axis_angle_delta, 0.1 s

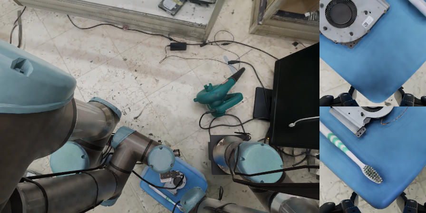R -259 -91 144, 13 2 -99, 14 -99 0, 68. L -5 4 144, -5 0 -100, -15 99 1, 68. Camera 75 2 941, 17 2 -99, 0 -100 -2

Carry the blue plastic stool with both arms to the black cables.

right position: 2.6 0.9 0.1; rotation: 0.01 -0.43 -0.90 0.9; gripper: 6.8
left position: 1.8 0.0 0.3; rotation: -0.33 0.64 -0.69 1.6; gripper: 6.7
